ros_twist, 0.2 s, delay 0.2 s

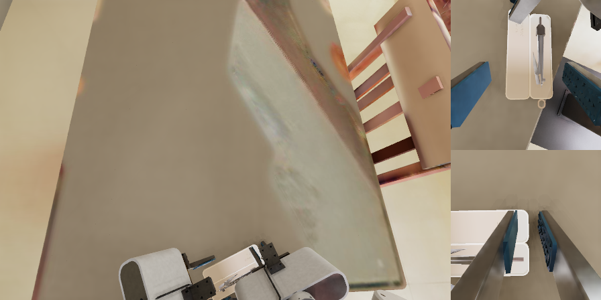R 418 -73 22, 39 14 -91, 37 -93 1, 19. L 370 23 63, 14 -53 -84, -92 -39 9, 70. Camera 444 18 580, 36 -4 -93, -4 -100 3

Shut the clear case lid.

right_twist: {linear: {x: 0.000, y: 0.000, z: 0.000}, angular: {x: -0.01, y: -0.01, z: -0.01}}
right_gripper: {position: 0.014}
left_twist: {linear: {x: -0.007, y: -0.001, z: -0.008}, angular: {x: -0.04, y: 0.00, z: -0.03}}
left_gripper: {position: 0.070}
